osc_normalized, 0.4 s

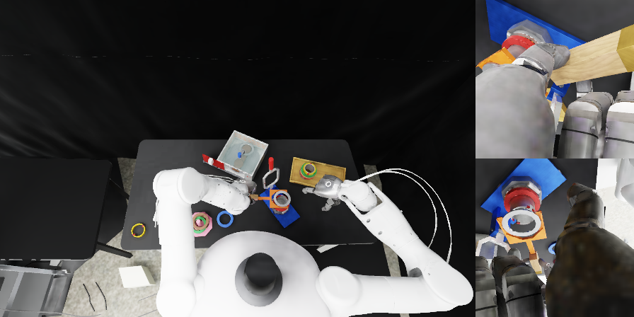R 345 -272 238, 0 0 -100, -74 -67 0, 84, tips -53 -54 197, -49 -151 196, -18 -80 94, 2 -80 88, 23 -81 82. L 390 -12 122, -18 -19 -97, 98 -1 -18, 18, tips -38 87 192, -38 114 194, -17 77 97, 3 78 91, 24 78 85. Camera 8 50 1295, 45 1 -90, 0 -100 -1

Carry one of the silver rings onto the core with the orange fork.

[0.000, 0.000, 0.000, 0.000, 0.000, 0.000, -0.83, 0.000, 0.000, 0.000, 0.000, 0.000, 0.000, 0.000, 0.000, 0.000, 0.000, 0.000, 0.000, 0.000, 0.000, 0.000, -0.017, -0.018, -0.057, 0.020, 0.002, -0.002, 0.69, 0.000, 0.000, 0.000, 0.000, 0.000, 0.000, 0.000, 0.000, 0.000, 0.000, 0.000, 0.000, 0.000, 0.000, 0.000]
